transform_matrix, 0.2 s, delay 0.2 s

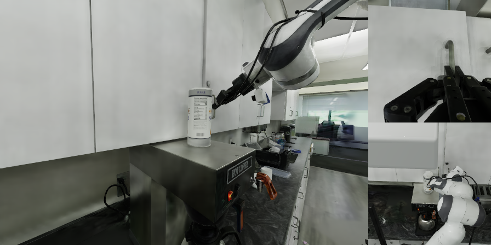R 625 6 584, 79 21 -57, -26 97 -1, 9. Camera 232 460 551, 81 -59 -7, -59 -81 1
matrix: -0.552 -0.259 0.792 0.625 -0.158 0.966 0.206 0.006 -0.818 -0.011 -0.574 0.584; gripper: 0.009

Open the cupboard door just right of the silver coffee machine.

matrix: -0.505 -0.468 0.725 0.514 -0.267 0.884 0.384 -0.047 -0.821 0.001 -0.571 0.585; gripper: 0.000
